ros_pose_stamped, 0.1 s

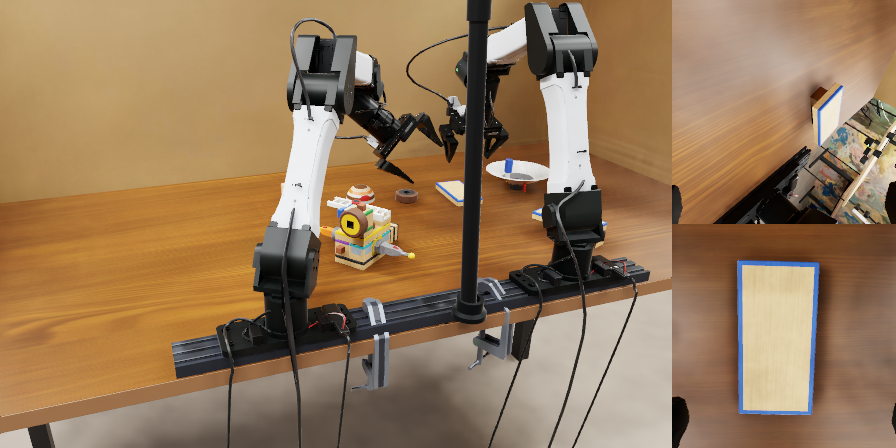R 432 -299 108, 27 -4 -96, -7 -100 2, 95. L 333 -131 142, -29 -71 -65, 9 -69 72, 95. Camera -722 420 517, 87 -30 -40, -33 -95 -1
right_pose: {position: {x: 0.4323, y: -0.2994, z: 0.1084}, orientation: {x: 0.990, y: -0.031, z: 0.136, w: 0.015}}
right_gripper: {position: 0.0950}
left_pose: {position: {x: 0.3326, y: -0.1314, z: 0.1422}, orientation: {x: 0.907, y: -0.014, z: -0.151, w: 0.392}}
left_gripper: {position: 0.0947}

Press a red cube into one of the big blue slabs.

right_pose: {position: {x: 0.4477, y: -0.2931, z: 0.0923}, orientation: {x: 0.990, y: -0.036, z: 0.137, w: 0.007}}
right_gripper: {position: 0.0958}
left_pose: {position: {x: 0.3396, y: -0.1244, z: 0.1344}, orientation: {x: 0.912, y: -0.005, z: -0.147, w: 0.382}}
left_gripper: {position: 0.0958}
